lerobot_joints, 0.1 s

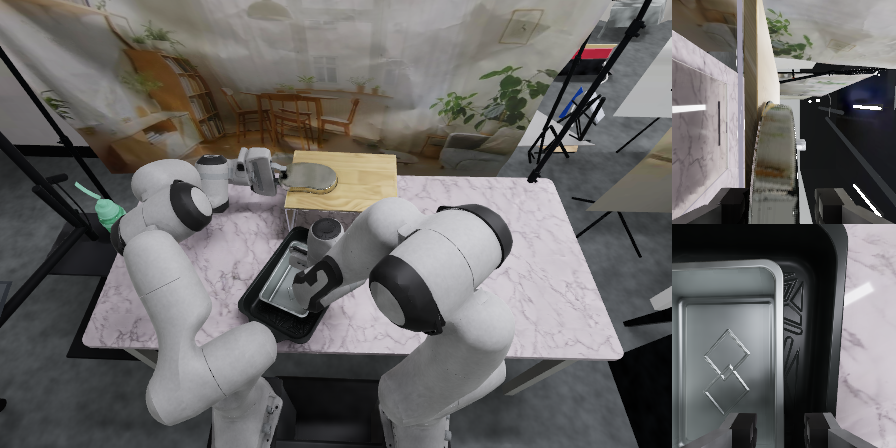R joints 23 4 16 -157 5 164 102, 318 38 122, 3 7 -100, -38 -92 -8, 27. L joints 35 56 -27 -84 -60 90 88, 659 181 197, -4 -100 0, -1 0 100, 36. Camera -180 -26 1122, 57 2 -82, 4 -100 0
{"right_j1.pos": 22.6, "right_j2.pos": 3.8, "right_j3.pos": 16.4, "right_j4.pos": -156.8, "right_j5.pos": 4.5, "right_j6.pos": 164.5, "right_j7.pos": 102.0, "right_grip.pos": 34, "left_j1.pos": 34.7, "left_j2.pos": 55.6, "left_j3.pos": -26.6, "left_j4.pos": -84.2, "left_j5.pos": -60.0, "left_j6.pos": 90.4, "left_j7.pos": 88.1, "left_grip.pos": 46}

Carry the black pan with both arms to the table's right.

{"right_j1.pos": 20.4, "right_j2.pos": 4.1, "right_j3.pos": 16.8, "right_j4.pos": -156.5, "right_j5.pos": 11.6, "right_j6.pos": 164.2, "right_j7.pos": 93.9, "right_grip.pos": 46, "left_j1.pos": 34.7, "left_j2.pos": 55.6, "left_j3.pos": -26.6, "left_j4.pos": -84.2, "left_j5.pos": -60.1, "left_j6.pos": 90.4, "left_j7.pos": 88.1, "left_grip.pos": 65}
